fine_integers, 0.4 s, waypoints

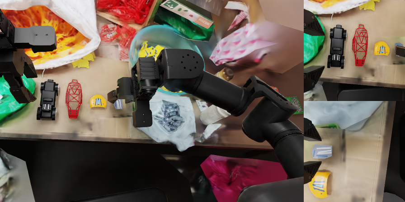R 458 30 33, 20 2 -98, -1 100 1, 43. L 447 300 136, 2 -20 -98, -100 -2 -1, 64. Camera 144 204 727, 38 -36 -85, -15 -93 33
45834,3015,3269,-151,29406,221,4262,44750,30027,13585,21403,-21096,2260,6371

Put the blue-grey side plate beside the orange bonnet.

44515,3043,10334,-130,29365,250,4316,44748,30056,13530,21412,-21089,2235,6484
